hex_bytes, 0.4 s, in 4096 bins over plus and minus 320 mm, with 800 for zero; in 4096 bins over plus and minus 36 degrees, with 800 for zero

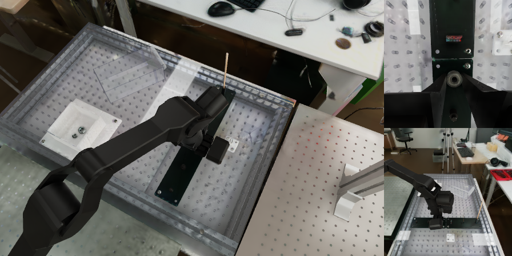R 3 667 284, 10 98 20, 89 0 -46, 21. Camera 685, 0 89 45, 100 0 0

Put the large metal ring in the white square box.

80C8007D5800800800D78
